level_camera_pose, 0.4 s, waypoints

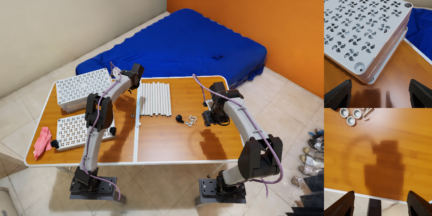R 234 780 406, -2 100 9, 97 0 23, 54. L -274 813 683, -67 59 46, 58 2 81, 61. Camera 947, -1 85 53, 100 1 0
R559695352498600509597500523054 L432703421433559546558502581061

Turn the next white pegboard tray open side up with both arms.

L431704422433557547557499582062
